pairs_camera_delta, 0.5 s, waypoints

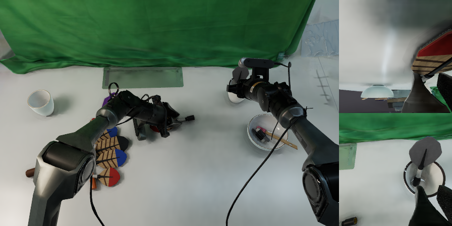R 233 -81 873, -6 -19 98, 100 5 7, 23. L 21 22 924, 71 20 68, -21 -85 48, 27. Camera 824, 2 -51 -86

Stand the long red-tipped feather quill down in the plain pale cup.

R: position x=+0 y=+0 z=+0 rotation rx=-0.1 ry=+0.0 rz=+0.1 grip=+1 | L: position x=+3 y=-2 z=+1 rotation rx=+0.4 ry=+0.1 rz=+0.0 grip=-1
